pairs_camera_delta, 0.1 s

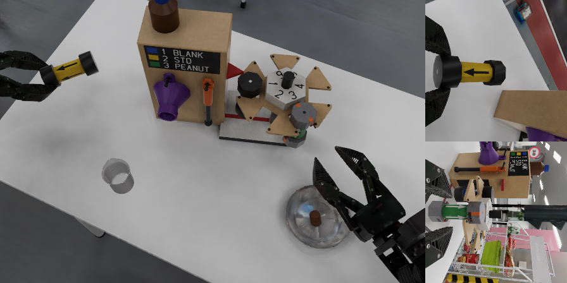R 217 27 759, -49 -77 42, 87 -45 19, 44. L -349 -136 861, 65 -5 76, 41 86 -30, 46. Camera 826, 0 -44 -90

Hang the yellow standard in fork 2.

R: position x=+6 y=+7 z=-9 rotation rx=+0.0 ry=+0.0 rz=+0.1 grip=+1 | L: position x=+13 y=+2 z=-12 rotation rx=+1.6 ry=+2.0 rz=+5.5 grip=-12
